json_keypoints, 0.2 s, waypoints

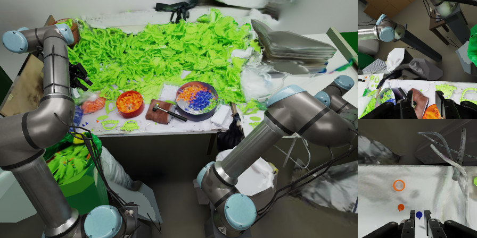R 484 -813 32, 0 0 -100, 0 100 0, 17. L 571 364 331, -36 -65 -67, -12 74 -66, 40. Camera -99 -35 1037, 54 -2 -84, -7 -100 -2
{"right": {"points": [483.5, -813.4, 151.8, 484.0, -831.9, 31.7, 484.1, -794.5, 31.8]}, "left": {"points": [614.0, 442.3, 410.8, 567.5, 385.9, 311.1, 574.7, 341.6, 350.8]}}

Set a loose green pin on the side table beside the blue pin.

{"right": {"points": [481.6, -807.4, 194.5, 482.1, -825.6, 74.4, 482.1, -788.6, 74.5]}, "left": {"points": [614.0, 442.3, 410.9, 567.5, 385.7, 311.4, 574.6, 341.8, 350.6]}}
